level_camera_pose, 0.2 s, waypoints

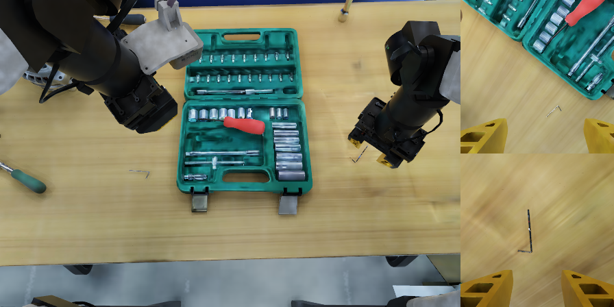R 250 521 231, 3 100 1, 75 -2 -66, 35. L -120 366 249, 13 94 31, 60 17 -78, 57. Camera 578, -1 92 40, 100 1 0
R563630308503600501575498434035 L470591312513594531560517422057

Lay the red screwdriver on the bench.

R562630309503600501574499433034 L478598315513595527540519411056
